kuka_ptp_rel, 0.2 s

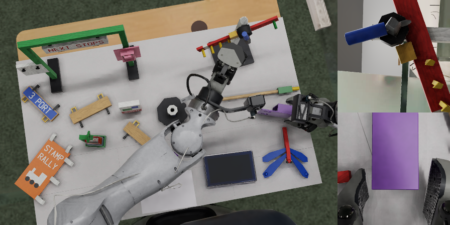R joints -40 -25 3 -64 -65 -40 -26, 363 -341 20, 24 67 -70, 94 -33 1, 49. L joints 45 -93 -13 -55 142 23 -22, 509 -187 204, 78 -63 4, 0 -6 -100, 115. Camera 225 27 1186, 17 -3 -99, -17 -98 0

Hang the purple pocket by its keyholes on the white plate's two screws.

R: PTP_REL {A1 0.07, A2 0.07, A3 0.04, A4 0.04, A5 -0.08, A6 -0.03, A7 -0.18}
R: GRIP(48.9)
L: GRIP(114.7)
